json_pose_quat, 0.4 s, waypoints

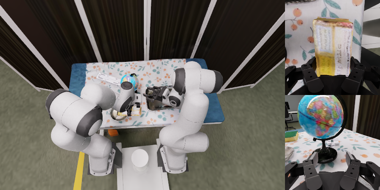R 432 -79 86, 50 84 -22, 86 -52 -3, 59. L 280 54 82, -7 2 -100, -100 1 7, 66. Camera -188 -35 1235, 46 -1 -89, -3 -100 -1
{"right": {"position": [0.432, -0.079, 0.086], "rotation": [0.317, -0.684, -0.377, -0.538], "gripper": 0.059}, "left": {"position": [0.280, 0.054, 0.082], "rotation": [0.016, 0.702, -0.711, -0.031], "gripper": 0.066}}

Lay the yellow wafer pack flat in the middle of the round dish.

{"right": {"position": [0.420, -0.030, 0.063], "rotation": [0.283, -0.702, -0.356, -0.549]}, "left": {"position": [0.294, 0.140, 0.059], "rotation": [0.015, 0.677, -0.735, -0.034]}}
